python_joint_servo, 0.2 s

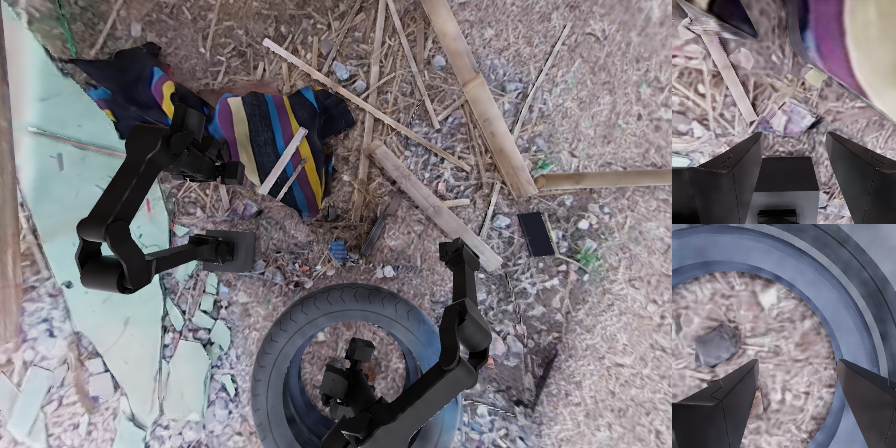R joints 42 128 123 -77 11 61, -296 -24 197, 4 22 -97, 95 -30 -3, 54. L joints 85 83 61 -71 1 -4, 221 345 174, -5 0 -100, -8 -100 1, 43. Camera 53 4 834, 5 0 -100, 0 -100 0
right.servo_j([0.727, 2.230, 2.140, -1.350, 0.184, 1.061])
right.gripper.move(0.054)
left.servo_j([1.480, 1.442, 1.070, -1.247, 0.014, -0.066])
left.gripper.move(0.043)

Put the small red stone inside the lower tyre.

right.servo_j([0.588, 2.147, 2.129, -1.344, 0.174, 1.062])
right.gripper.move(0.055)
left.servo_j([1.775, 1.417, 0.907, -1.087, 0.009, 0.037])
